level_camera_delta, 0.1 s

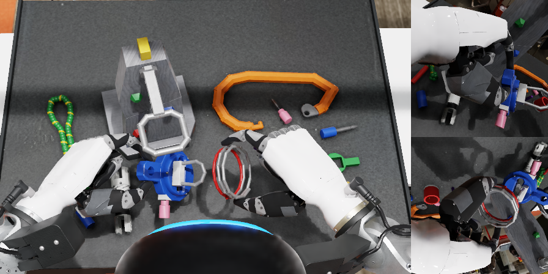R 59 717 282, -78 61 17, -22 -52 83, 71, tips 6 56 185, -4 144 181, -14 82 116, -32 84 115, -51 89 116. L -55 731 284, 90 41 14, 3 25 -97, 26, tips -3 -79 182, -12 -122 179, -21 -81 116, -38 -83 114, -56 -87 113. Camera 861, 3 91 42, 100 -3 0

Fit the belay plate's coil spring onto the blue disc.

R490504499500499504454t500500500m500500500 L500500500500500500474t500500500i500500500
